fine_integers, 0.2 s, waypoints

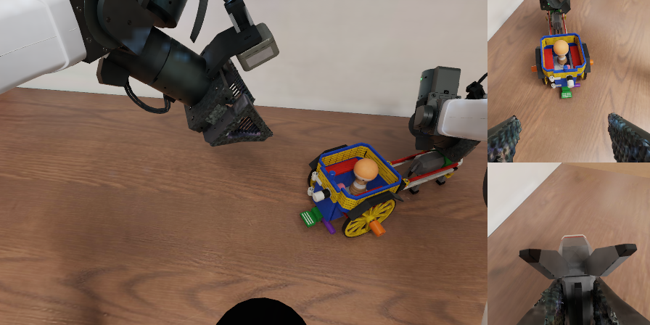R 540 -436 112, 41 -75 -52, -88 -47 -1, 19. L 324 15 304, 25 -73 -64, -94 -33 0, 68. Camera -25 2 567, 70 4 -71, 9 -100 3
53977,-43588,11211,20320,-12253,11535,1878,32388,1506,30380,20100,-14272,9483,6767

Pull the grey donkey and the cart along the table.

55146,-46944,11688,19984,-12200,11553,480,32381,1505,30394,20099,-14272,9484,6906
